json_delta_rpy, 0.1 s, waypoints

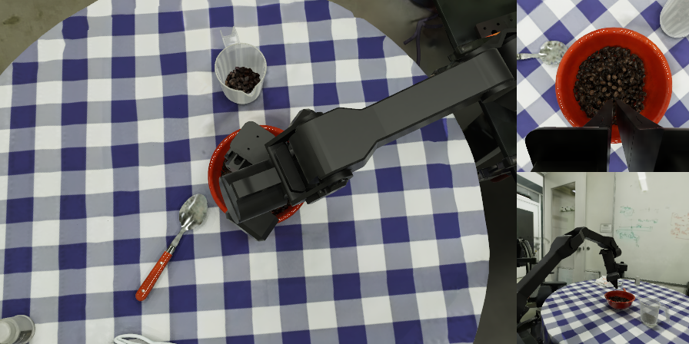R 508 -4 104, 18 -25 -95, -81 -59 0, 2. Camera 580 165 903, -7 -22 -97, -95 32 0

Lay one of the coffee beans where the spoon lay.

{"arm": {"position": {"x": -41.1, "y": 67.5, "z": -5.8}, "rotation": {"roll": 0.1, "pitch": -0.2, "yaw": -0.4}, "grip": 0.00}}
